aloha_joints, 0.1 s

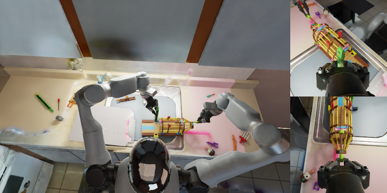R joints -91 -49 29 103 58 4 -56, 388 -332 141, -2 26 -96, 100 6 0, 13. L joints 126 75 -74 -81 -69 -7 65, 422 -45 154, -31 -39 -87, -77 64 -1, 19. Camera -95 11 1228, 52 3 -85, 6 -100 1
[2.192, 1.303, -1.284, -1.419, -1.211, -0.125, 1.135, 0.19, -1.581, -0.853, 0.513, 1.798, 1.019, 0.076, -0.976, 0.12]

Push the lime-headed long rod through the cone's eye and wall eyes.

[2.192, 1.303, -1.284, -1.419, -1.211, -0.125, 1.135, 0.00, -1.582, -0.860, 0.524, 1.811, 1.029, 0.065, -0.969, 0.00]
